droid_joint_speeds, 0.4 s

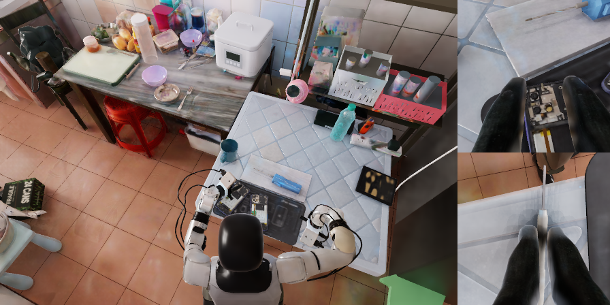R joints -35 -75 41 21 -17 -61 66, 172 -275 30, -19 14 -97, 55 83 1, 7. L joints -49 20 -13 22 -5 29 -41, 400 4 76, 54 -72 -44, -80 -60 -1, 27. Camera -160 27 1158, 55 1 -83, -1 -100 -2

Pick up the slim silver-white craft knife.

[-0.02, -0.21, 0.03, -0.26, 0.42, 0.34, 0.21, 1.00, 0.00, 0.00, 0.00, 0.00, 0.00, 0.00, 0.00, 0.68]
